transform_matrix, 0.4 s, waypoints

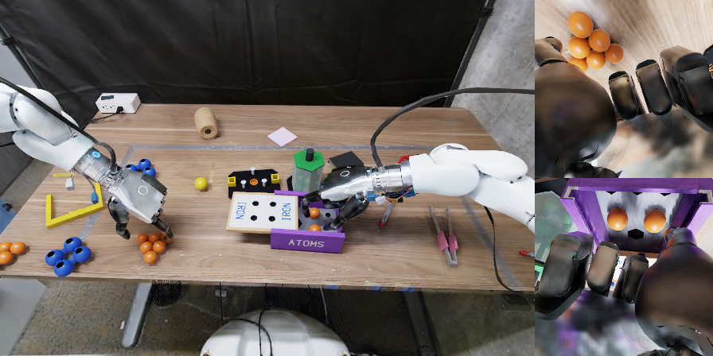R 408 -89 82, -16 32 -93, -61 -78 -16, 38, tips -24 -137 241, -23 -188 243, -3 -138 146, 20 -138 142, 36 -148 131. L 385 316 61, -1 17 -98, 8 -98 -17, 75, tips -38 125 232, -39 211 233, -6 148 137, 11 154 131, 27 162 117. Camera 30 23 631, 68 1 -73, 1 -100 -1
right matrix: 0.775 -0.610 -0.161 0.408 -0.545 -0.776 0.317 -0.089 -0.319 -0.158 -0.935 0.082; gripper: 0.038; thumb: -0.024 -0.137 0.241; index: -0.023 -0.188 0.243; middle: -0.003 -0.138 0.146; ring: 0.020 -0.138 0.142; little: 0.036 -0.148 0.131
left matrix: 0.997 0.078 -0.009 0.385 0.078 -0.982 0.173 0.316 0.005 -0.173 -0.985 0.061; gripper: 0.075; thumb: -0.038 0.125 0.232; index: -0.039 0.211 0.233; middle: -0.006 0.148 0.137; ring: 0.011 0.154 0.131; little: 0.027 0.162 0.117

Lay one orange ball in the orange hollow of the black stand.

right matrix: 0.773 -0.612 -0.167 0.410 -0.547 -0.776 0.315 -0.088 -0.323 -0.153 -0.934 0.039; gripper: 0.036
left matrix: 0.997 0.077 -0.011 0.385 0.078 -0.982 0.173 0.316 0.003 -0.174 -0.985 0.061; gripper: 0.078; ring: 0.011 0.154 0.130
